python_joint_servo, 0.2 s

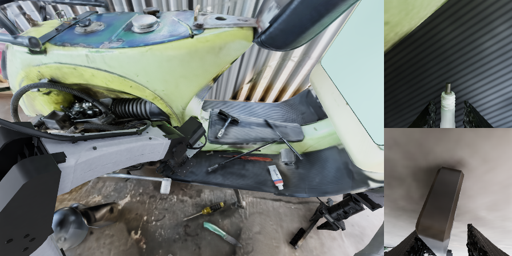R joints -56 179 110 -56 -3 -6, 167 -547 -282, -28 49 -82, -79 -60 -9, 37. L joints -41 114 75 -41 -8 0, 316 64 17, 23 -1 -97, -64 -75 -14, 26. Camera 70 16 553, 61 1 -79, 1 -100 0
right.servo_j([-0.979, 3.127, 1.925, -0.969, -0.046, -0.108])
right.gripper.move(0.037)
left.servo_j([-0.719, 1.989, 1.312, -0.708, -0.145, 0.004])
left.gripper.move(0.026)

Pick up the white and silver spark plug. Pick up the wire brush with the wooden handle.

right.servo_j([-0.982, 3.124, 1.917, -0.971, -0.053, -0.111])
right.gripper.move(0.036)
left.gripper.move(0.025)
